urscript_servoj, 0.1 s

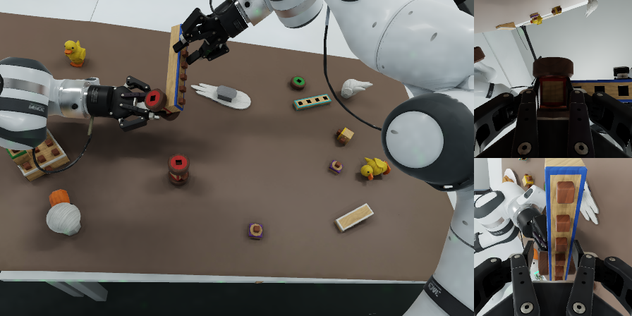R joints 8 39 18 -72 44 106 -12, 611 44 201, -29 74 -60, 22 -56 -80, 51. L joints 3 25 -14 -125 -91 95 -14, 505 87 126, -3 -100 6, 96 -1 28, 32. Camera 8 11 714, 52 -15 -84, -2 -99 16
servoj([0.1466, 0.6731, 0.3162, -1.2496, 0.7598, 1.8484, -0.2159]) # right
rq_move(106) # right
servoj([0.0577, 0.4402, -0.2506, -2.1832, -1.5962, 1.6572, -0.2432]) # left
rq_move(162) # left

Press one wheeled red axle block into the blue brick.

servoj([0.1496, 0.6803, 0.3151, -1.2389, 0.7596, 1.8472, -0.2151]) # right
servoj([0.0617, 0.4299, -0.2550, -2.1914, -1.6056, 1.6465, -0.2249]) # left
rq_move(255) # left
